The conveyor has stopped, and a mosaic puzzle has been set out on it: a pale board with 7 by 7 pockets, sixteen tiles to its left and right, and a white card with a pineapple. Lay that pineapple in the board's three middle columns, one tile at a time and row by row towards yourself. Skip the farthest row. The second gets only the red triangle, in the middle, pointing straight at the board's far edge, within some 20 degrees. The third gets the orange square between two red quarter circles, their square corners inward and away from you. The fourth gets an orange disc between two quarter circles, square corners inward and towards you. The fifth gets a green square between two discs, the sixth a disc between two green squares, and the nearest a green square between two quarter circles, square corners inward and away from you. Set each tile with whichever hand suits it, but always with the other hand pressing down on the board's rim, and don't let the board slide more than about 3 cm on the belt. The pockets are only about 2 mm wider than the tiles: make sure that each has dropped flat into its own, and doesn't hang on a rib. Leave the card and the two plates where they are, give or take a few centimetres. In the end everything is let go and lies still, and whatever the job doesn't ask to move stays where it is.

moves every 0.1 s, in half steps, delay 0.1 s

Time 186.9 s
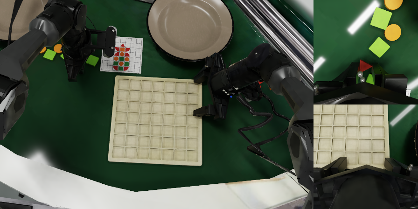C568 R538714339449586503504499600076 L464717360498600498505502600020

R504532481490500497500 L497520492496500501491
R506532481490500497500 L497526490494500503491
R506532483490500497500 L496530488492500503491
R506532481490500497500 L496530488494500503490
R506532481490500497500 L496528488494500503490
R506532481490500497500 L496528488494500503490
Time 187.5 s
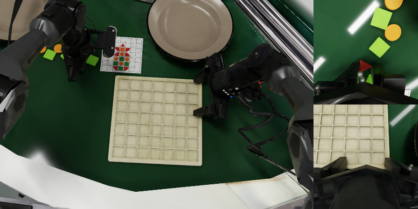C568 R538714339449586503504499600076 L464717360498600498505502600018

R504532481490500497500 L496528488494500503490
R506532483490500497500 L496528488494500503490
R506532481490500497500 L497528490494500503490
R506532481490500497500 L496528488494500503490
R506532481490500497500 L496528488494500503490
R506532481490500497500 L496528488494500503490
R506532481490500497500 L496528488494500503490
R506532481490500497500 L497528490494500503490
R506532481490500497500 L496528488494500503490
R506532481490500497500 L496528488494500503490
R504532481490500497500 L497498494500500500490
R506532481490500497500 L500470500506500497490
R506532481490500497500 L500462498508500497490
R506532481490500497500 L500454498510500497490
R506532481490500497500 L502464498508484497490
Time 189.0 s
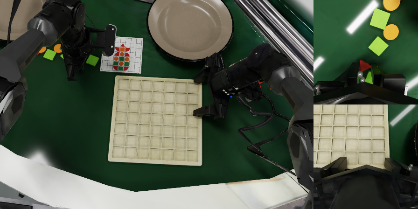C568 R538714339449586503504499600076 L464714361499600500505500600018

R504532481490500497500 L504476497503466496490
R506532481490500497500 L506484497501454496490
R506532483490500497500 L506486497501450496490
R506532481490500497500 L508484499501448494490
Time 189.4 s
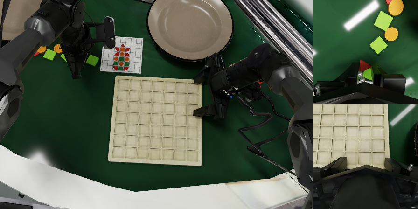C568 R538714339449586503504499600076 L465711361500600503487497599018

R506532481490500497500 L508482501501448494490
R504532481490500497500 L508480501501448494490
R504532481490500497500 L510482499501448494490
R506532481490500497500 L512484498499448494490
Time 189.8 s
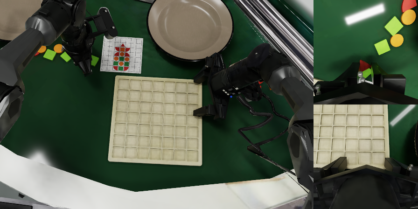C568 R538714339449586503504499600076 L466710361501600504459497591018

R506532483490500497500 L512486498499448494490
R506532483490500497500 L512488498499448494490
R504532481490500497500 L510492499497448494490
R506532481490500497500 L510496499497448494490
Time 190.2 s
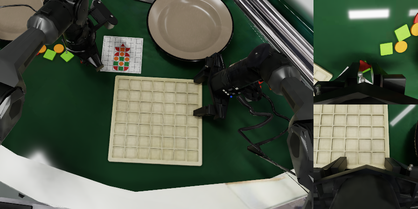C568 R538714339449586503504499600076 L467708361501600504435497576018

R506532481490500497500 L510498497497448494490
R506532481490500497500 L510502497496448497490
R506532481490500497500 L510502499496448497490
R506532483490500497500 L506502499497464496490
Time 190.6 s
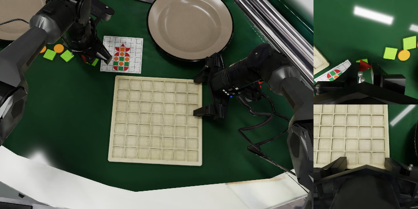C568 R538714339449586503504499600076 L469708361502600504415499553018

R506532481490500497500 L504500497498480498490
R506532481490500497500 L502498498498494500490
R506532483490500497500
R506532481490500497500 L501498496
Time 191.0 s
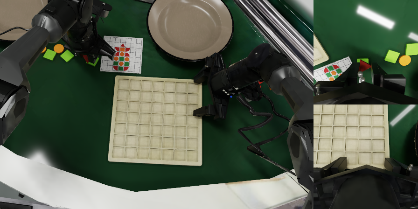C568 R538714339449586503504499600076 L470709362502600504410500543018

R506532481490500497500 L499498496
R506532483490500497500
R506532481490500497500
R506532481490500497500
R506532481490500497500
R506532481490500497500
R506532481490500497500
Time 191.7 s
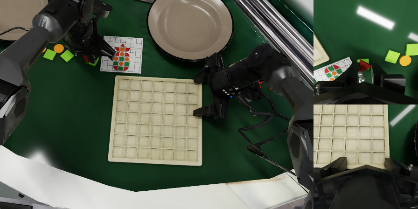C568 R538714339449586503504499600076 L470709361501600503410500543018

R506532481490500497500
R504532481490500497500
R506532481490500497500 L519496491503514492490
R506532481490500497500 L540492483504528485490
R504532481490500497500 L555490476506540481490
R506532481490500497500 L564488477510544481490
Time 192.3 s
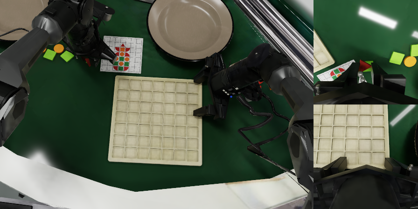C568 R538714339449586503504499600076 L472708359505600501413504550018

R506532481490500497500 L564488479512546480490
R506532483490500497500 L562488480513546478490
R506532481490500497500 L562490480513544478490
R506532481490500497500 L564490481513542478490
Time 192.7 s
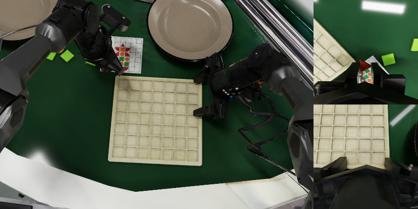C568 R538714339449586503504499600076 L481707354516599502430510570018

R506532481490500497500 L566492481515542480490
R506532481490500497500 L566492481515542480490
R506532481490500497500 L566492481517540480490
R504532481490500497500 L566492481517538480490
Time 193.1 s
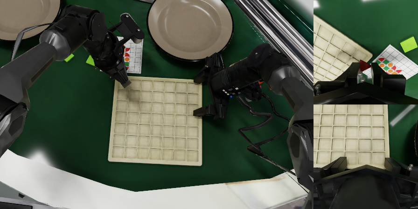C568 R538714339449586503504499600076 L490706350526597502450512586018

R506532483490500497500 L568494481517538480490
R506532481490500497500 L568494481519538479490
R506532481490500497500 L568496483519536479490
R506532481490500497500 L568496483519534479490
